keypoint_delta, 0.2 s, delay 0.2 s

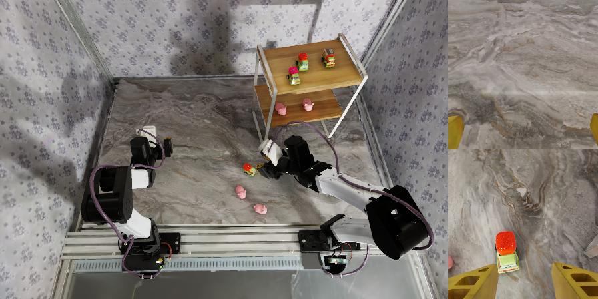R 119 862 415, -64 63 43, 56 -1 83, 41. L -299 890 526, -5 49 87, 100 2 5, 93. Camera 951, -2 88 48, 100 2 0

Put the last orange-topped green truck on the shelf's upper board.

R493513491496503479493505492 L500500500500500500500500500
